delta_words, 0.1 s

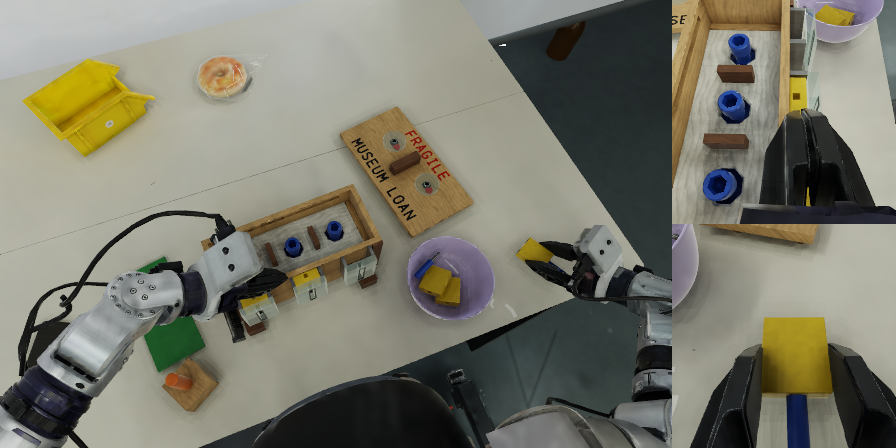R 320 647 245, -64 51 58, 68 2 74, 36. L -74 538 173, 76 57 32, 39 0 -92, 0. Camera 688, 0 91 42, 100 0 0

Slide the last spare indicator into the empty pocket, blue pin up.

R right 2 up 6 away 4 tipaway 1 close 36 L right 0
